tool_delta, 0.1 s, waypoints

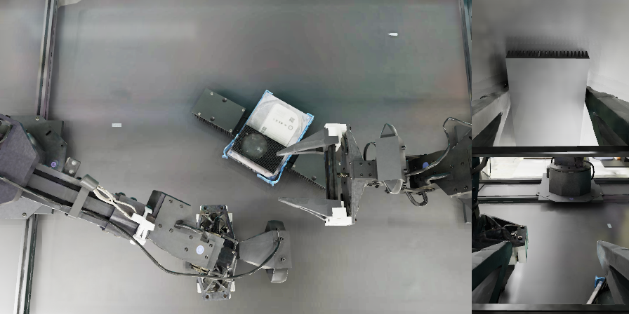R 52 622 120, -100 0 1, 1 0 100, 63. L -64 772 5, -1 100 0, 3 0 -100, 55. Camera 784, -4 97 23, 100 4 0

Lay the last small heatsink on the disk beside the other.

R500500500500500500501 L499493475496507500459
